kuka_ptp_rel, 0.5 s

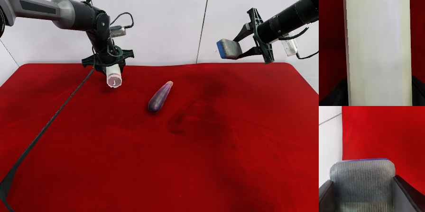R joints -12 115 -88 42 49 32, 494 -276 157, 44 46 -77, -76 -26 -59, 47. L joints -21 131 -100 14 45 -43, 502 149 69, 36 2 -93, 23 -97 7, 48. Camera -19 -14 441, 68 0 -74, -1 -100 0

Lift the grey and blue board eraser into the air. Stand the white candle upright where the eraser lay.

R: PTP_REL {A1 -0.31, A2 1.80, A3 -1.81, A4 4.01, A5 1.07, A6 -1.60}
R: GRIP(3.2)
L: PTP_REL {A1 -5.73, A2 -4.63, A3 -2.83, A4 -18.36, A5 4.30, A6 -8.49}
L: GRIP(4.5)
